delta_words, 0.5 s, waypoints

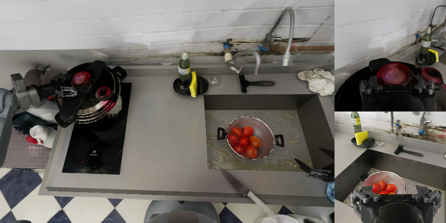R 470 719 148, -28 60 75, 93 -1 36, 102. L -409 644 462, 65 46 61, 69 -2 -72, 80. Camera 899, -6 91 42, 100 7 0

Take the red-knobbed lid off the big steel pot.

L right 81 up 62 near 80 tipaway 2 cw 1 tipright 1 close 42
